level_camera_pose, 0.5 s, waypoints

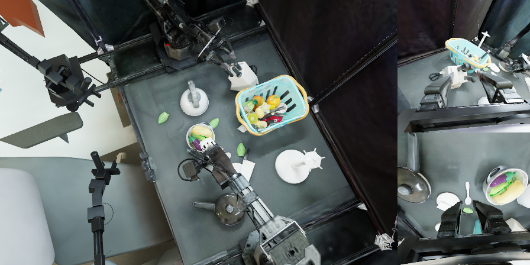R 62 951 124, 4 100 1, -42 1 91, 24. L 117 880 506, 78 27 -56, -47 -34 -82, 60. Camera 1051, 0 97 24, 100 0 0
R516738281504600501458501591024 L529720377578527444453466418060

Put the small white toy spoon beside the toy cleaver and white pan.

R515737281504600501458501591025
